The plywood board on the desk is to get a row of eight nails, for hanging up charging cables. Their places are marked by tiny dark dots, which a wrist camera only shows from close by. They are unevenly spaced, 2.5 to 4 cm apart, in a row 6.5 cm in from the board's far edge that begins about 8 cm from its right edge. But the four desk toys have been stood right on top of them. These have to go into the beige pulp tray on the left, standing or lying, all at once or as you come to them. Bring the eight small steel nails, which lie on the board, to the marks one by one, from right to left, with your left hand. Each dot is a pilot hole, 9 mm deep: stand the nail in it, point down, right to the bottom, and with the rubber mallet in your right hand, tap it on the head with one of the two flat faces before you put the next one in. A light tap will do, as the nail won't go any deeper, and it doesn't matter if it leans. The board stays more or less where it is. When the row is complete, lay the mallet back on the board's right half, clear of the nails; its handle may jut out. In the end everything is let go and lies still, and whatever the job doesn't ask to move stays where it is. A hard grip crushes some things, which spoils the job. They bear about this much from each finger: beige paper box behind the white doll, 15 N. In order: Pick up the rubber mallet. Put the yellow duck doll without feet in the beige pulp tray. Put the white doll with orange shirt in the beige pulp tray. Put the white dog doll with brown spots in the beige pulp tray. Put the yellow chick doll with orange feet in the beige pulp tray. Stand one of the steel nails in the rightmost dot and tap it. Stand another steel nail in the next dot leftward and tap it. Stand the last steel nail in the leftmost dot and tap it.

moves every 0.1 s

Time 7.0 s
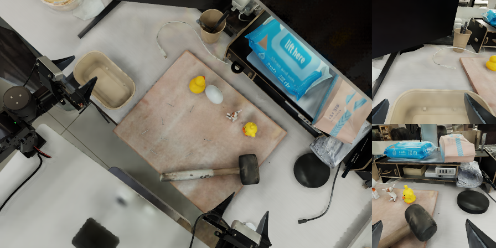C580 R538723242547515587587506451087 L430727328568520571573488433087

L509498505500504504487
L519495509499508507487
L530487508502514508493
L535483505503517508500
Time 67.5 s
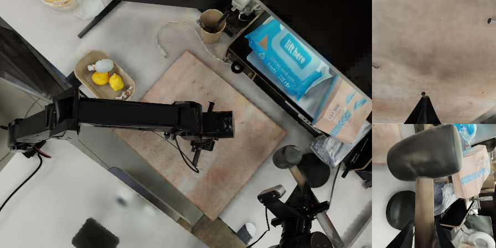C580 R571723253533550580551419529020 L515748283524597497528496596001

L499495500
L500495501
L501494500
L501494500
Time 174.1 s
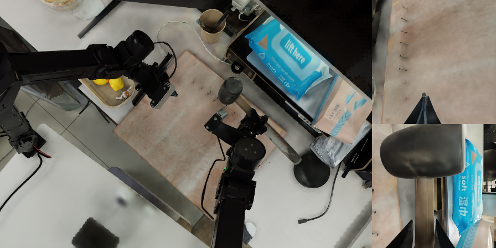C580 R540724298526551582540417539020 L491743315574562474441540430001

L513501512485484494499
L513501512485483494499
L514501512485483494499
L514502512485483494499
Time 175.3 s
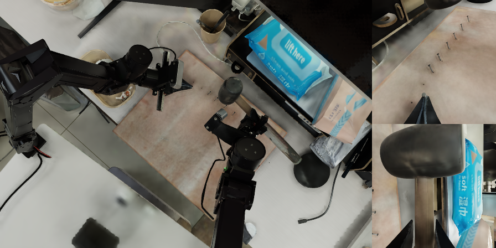C580 R540724298526551582540417539020 L501750321590543493491503400001

L507503503496492497499
L506501503497494497499
L503499504499497497499
L502497503
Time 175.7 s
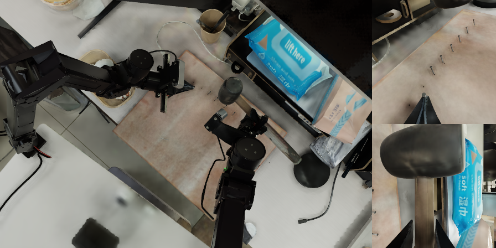C580 R540724298526551582540417539020 L503751321591541496496499400001

L501498503
L501498503
L501498503
L501499502
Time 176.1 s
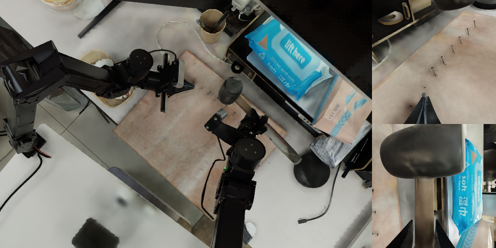C580 R540724298526551582540417539020 L503750322591540497497499400001

hold
hold
hold
L505499500
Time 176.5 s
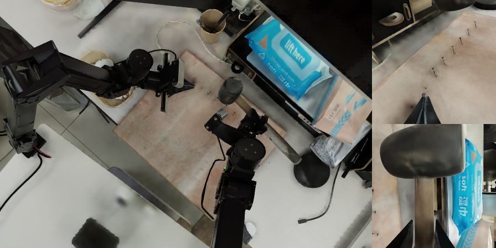C580 R540724298526551582540417539020 L503750322592540497497500400001

L509499500
L511499499
L509500499
L507501499
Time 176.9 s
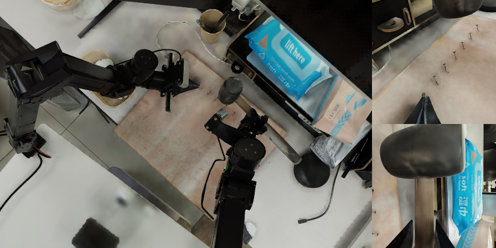C580 R540724298526551582540417539020 L506750322592539497497500400001

L507500499
L506500499
L504502499
L501505499
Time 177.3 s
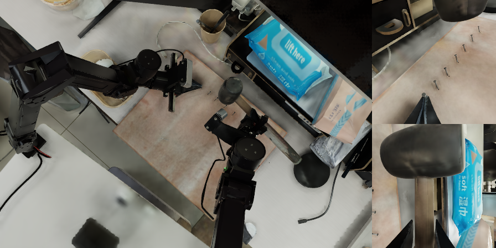C580 R540724298526551582540417539020 L508750322592540497497500400001

L501503499
hold
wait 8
L501500499
L501503499
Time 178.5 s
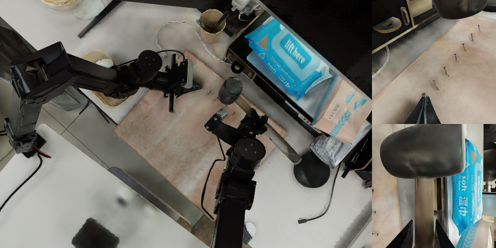C580 R540724298526551582540417539020 L509751322592540497497500400001

L500506500
L499508501
L499505501
L499502501
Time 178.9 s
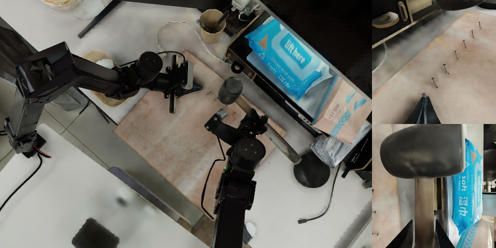C580 R540724298526551582540417539020 L509753321592540497497500400001

hold
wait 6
L500501499
L500502499
L500502499500500500514
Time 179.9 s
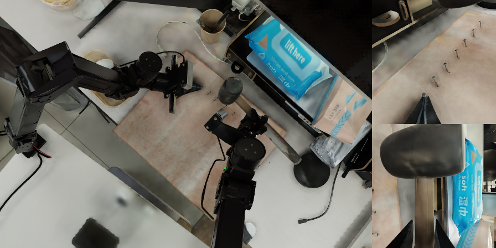C580 R540724298526551582540417539020 L508753322592540497497500400002

L500501499500500500512
L501500500500500500508
hold
L496497499496494501500
